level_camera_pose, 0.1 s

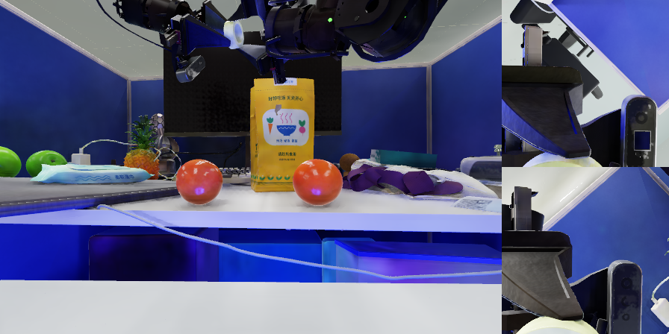R -20 -230 399, -73 -33 60, 25 69 68, 43. L -40 -233 406, 94 33 -7, 30 -72 63, 43. Camera 66, 0 1 100, 100 1 0
R495443350427467560525569568043 L490442351594533493530428563043

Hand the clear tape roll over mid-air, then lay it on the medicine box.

R495443350427467560525569568000 L490442351594534493530429563072
